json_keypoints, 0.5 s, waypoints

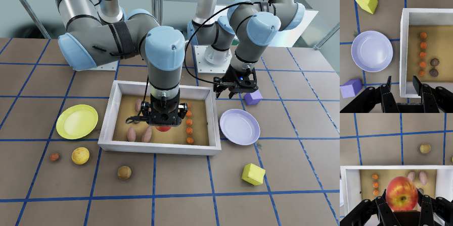R 557 33 216, 0 0 -100, -4 -100 0, 66. L 424 287 192, 0 0 -100, -5 -100 0, 53. Camera 813 20 708, -50 6 -86, 2 100 6
{"right": {"points": [557.6, 33.0, 336.0, 558.8, 76.0, 215.9, 555.7, -10.4, 216.0]}, "left": {"points": [423.2, 286.9, 311.6, 421.5, 250.8, 191.6, 425.5, 323.4, 191.7]}}

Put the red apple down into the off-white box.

{"right": {"points": [547.3, 56.8, 177.3, 548.4, 90.4, 57.2, 544.9, 22.8, 57.4]}, "left": {"points": [423.4, 287.1, 311.7, 421.6, 250.9, 191.7, 425.6, 323.7, 191.8]}}
